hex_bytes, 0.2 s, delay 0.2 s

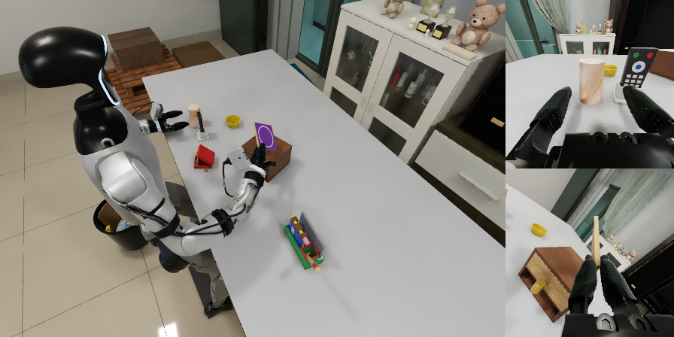R 23 563 592, 20 -13 97, 72 -65 -24, 7. L -274 664 863, 90 0 44, 44 -3 -90, 71. Camera 719, 0 74 67, 100 0 0

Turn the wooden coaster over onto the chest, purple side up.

7FF7728258D68B94EDFFF8067FF8007F37F280114C
